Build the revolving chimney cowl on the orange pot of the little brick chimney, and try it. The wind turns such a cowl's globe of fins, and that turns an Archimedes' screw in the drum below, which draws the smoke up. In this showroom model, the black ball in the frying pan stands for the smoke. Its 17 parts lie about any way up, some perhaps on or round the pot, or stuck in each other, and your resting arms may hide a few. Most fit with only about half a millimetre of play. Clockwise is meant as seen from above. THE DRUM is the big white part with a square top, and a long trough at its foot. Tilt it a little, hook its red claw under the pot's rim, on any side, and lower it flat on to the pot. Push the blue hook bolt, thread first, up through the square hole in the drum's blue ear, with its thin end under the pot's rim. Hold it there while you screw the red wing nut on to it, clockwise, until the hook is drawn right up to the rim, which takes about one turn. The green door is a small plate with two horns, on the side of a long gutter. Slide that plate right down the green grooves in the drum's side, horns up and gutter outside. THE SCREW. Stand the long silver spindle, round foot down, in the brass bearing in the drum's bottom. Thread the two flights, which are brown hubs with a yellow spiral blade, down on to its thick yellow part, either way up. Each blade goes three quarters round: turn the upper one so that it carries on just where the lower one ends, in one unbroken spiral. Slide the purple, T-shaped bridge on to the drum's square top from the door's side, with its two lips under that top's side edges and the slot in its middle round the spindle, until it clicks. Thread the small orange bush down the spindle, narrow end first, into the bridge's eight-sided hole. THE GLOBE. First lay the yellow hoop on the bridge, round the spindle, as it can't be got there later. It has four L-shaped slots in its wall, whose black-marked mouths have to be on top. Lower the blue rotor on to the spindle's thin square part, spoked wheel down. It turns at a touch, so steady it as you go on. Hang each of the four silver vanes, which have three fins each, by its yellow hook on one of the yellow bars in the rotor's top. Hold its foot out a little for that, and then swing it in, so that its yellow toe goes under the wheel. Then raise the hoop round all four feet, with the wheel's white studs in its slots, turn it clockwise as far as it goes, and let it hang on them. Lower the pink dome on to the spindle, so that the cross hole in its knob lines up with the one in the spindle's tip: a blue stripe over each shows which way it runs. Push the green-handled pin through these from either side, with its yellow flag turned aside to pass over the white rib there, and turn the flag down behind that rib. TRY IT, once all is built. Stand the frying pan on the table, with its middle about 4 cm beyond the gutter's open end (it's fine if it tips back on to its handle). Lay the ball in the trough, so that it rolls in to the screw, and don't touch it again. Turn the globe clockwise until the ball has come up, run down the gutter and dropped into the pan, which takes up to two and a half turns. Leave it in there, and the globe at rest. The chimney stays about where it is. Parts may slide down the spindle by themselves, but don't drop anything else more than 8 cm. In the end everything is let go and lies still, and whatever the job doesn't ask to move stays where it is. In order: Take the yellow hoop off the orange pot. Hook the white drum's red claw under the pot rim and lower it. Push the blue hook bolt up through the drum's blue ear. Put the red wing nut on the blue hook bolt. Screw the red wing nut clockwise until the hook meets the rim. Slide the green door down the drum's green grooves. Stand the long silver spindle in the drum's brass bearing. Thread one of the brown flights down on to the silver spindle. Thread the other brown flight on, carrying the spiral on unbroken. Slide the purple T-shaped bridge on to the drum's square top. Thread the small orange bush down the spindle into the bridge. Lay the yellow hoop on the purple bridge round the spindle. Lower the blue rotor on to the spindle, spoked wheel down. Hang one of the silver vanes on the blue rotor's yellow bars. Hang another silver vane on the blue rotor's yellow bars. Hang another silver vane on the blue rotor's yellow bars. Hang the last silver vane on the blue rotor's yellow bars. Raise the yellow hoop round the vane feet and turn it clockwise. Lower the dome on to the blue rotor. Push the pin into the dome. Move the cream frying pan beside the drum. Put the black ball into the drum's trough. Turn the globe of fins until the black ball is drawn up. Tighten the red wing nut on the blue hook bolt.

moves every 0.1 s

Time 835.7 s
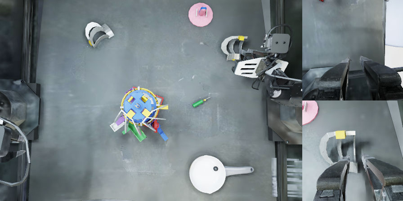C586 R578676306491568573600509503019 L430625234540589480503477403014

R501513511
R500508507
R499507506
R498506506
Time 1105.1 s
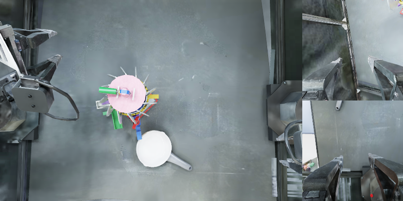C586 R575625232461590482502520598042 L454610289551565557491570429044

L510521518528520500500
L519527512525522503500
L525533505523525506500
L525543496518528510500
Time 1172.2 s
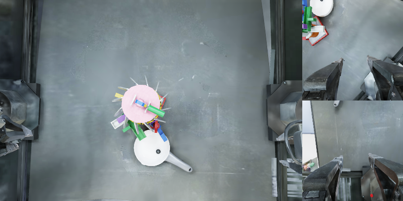C586 R575625232461590482502520598042 L431623238544588481425524439039

L502510496501501505500
L501509496500501504500
L502509496501501504500
L502509497501501504500
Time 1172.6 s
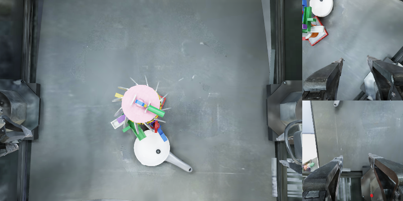C586 R575625232461590482502520598042 L431623237544588481424524439039

L502508496501501504500
L502509497501500504500
L502509496501500504500
L502508497501500504500
L501509496501501504500
L502508496500501504500
L502509496501501505500
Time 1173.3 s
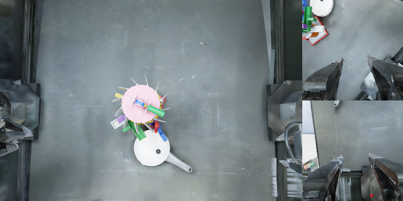C586 R575625232461590482502520598042 L431623238544588481424524439039

L502509496501501505500
L502509497501500504500
L502508497501501504500
L502508496501501504500
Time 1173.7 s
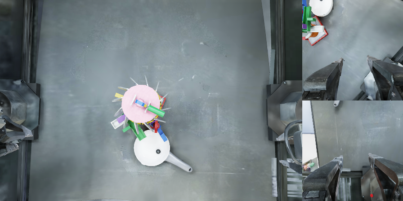C586 R575625232461590482502520598042 L431623237543588481424524439039

done
